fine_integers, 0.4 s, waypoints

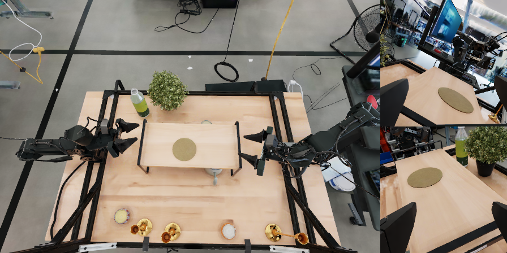R -15 -185 241, 33 90 -30, 92 -38 -13, 71. L 38 226 233, 22 -96 15, -88 -13 47, 80. Camera -253 8 928, 42 1 -91, 1 -100 0
-1454,-18506,24063,-17675,-10699,-11858,7124,3782,22570,23289,13743,-6295,10642,7980

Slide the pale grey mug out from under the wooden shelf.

-9750,-14235,22807,-20122,-10253,-11645,6446,3782,22570,23289,13743,-6295,10642,7980
